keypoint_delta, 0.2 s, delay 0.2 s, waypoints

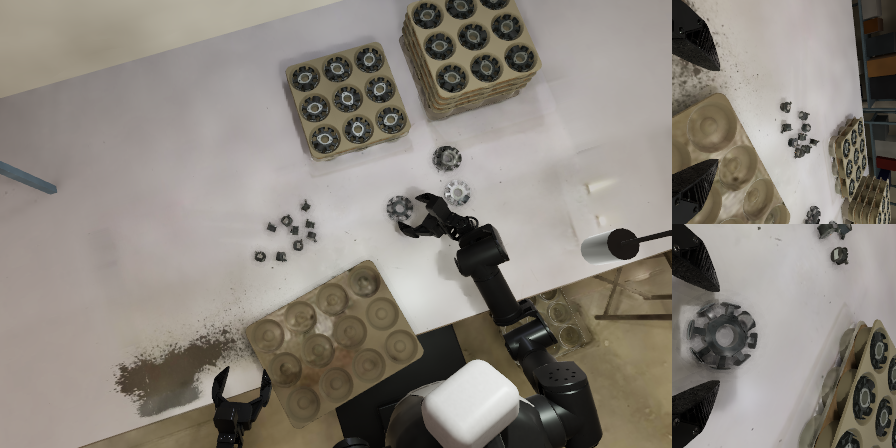R 225 1422 325, -57 70 42, 59 0 81, 92. L -241 1283 -143, 6 57 82, 100 -1 -7, 92. Camera 1464, 0 98 19, 100 0 0

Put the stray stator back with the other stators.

R491518507501500499500500499
